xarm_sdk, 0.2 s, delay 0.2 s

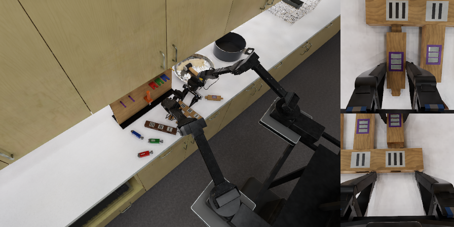R 509 -112 21, 2 70 -71, 100 -3 1, 64. L 512 3 19, -1 -38 -93, -100 2 0, 30. Camera 85 525 1132, 35 -39 -86, -75 -67 0
right.set_servo_cartesian([508.8, -112.1, 21.4, 179.5, -44.7, 88.7])
right.set_gripper_position(841)
left.set_servo_cartesian([512.3, 2.9, 19.5, 179.7, -22.1, -91.3])
left.set_gripper_position(390)

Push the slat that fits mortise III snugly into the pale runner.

right.set_servo_cartesian([507.7, -110.8, 21.6, 179.8, -44.8, 88.7])
right.set_gripper_position(847)
left.set_servo_cartesian([509.8, -14.7, 19.8, 179.7, -22.3, -91.3])
left.set_gripper_position(210)
